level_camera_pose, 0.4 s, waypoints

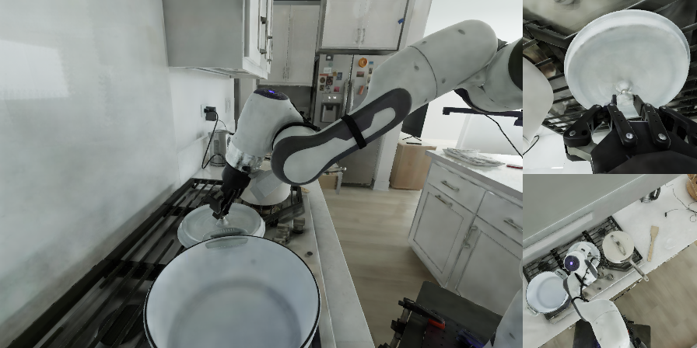R -99 324 560, -34 92 20, -48 1 -88, 34. Camera 426, 1 35 94, 100 -3 0
R475581390466592520452501412034

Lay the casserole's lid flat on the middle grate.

R470580390463591519455501411000
